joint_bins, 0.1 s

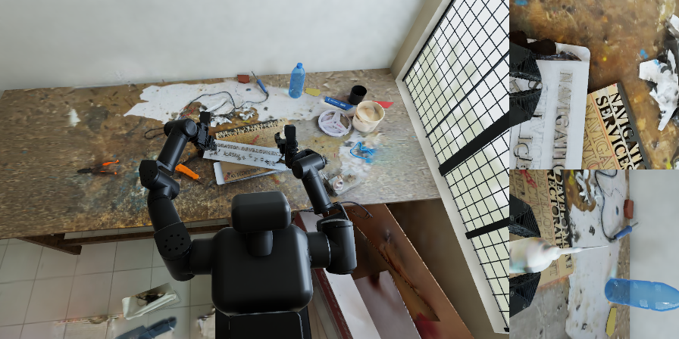R joints -24 -13 17 -100 -37 51 -30, 651 -164 80, 86 1 -51, 1 -100 0, 41. L joints -73 27 -61 -52 93 72 33, 613 216 35, 30 -4 -95, -17 -99 -1, 10. Camera -139 6 1240, 46 -1 -89, -5 -100 -2

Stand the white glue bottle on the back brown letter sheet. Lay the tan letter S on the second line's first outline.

123 129 136 133 123 124 121 83 124 129 118 129 138 123 128 0
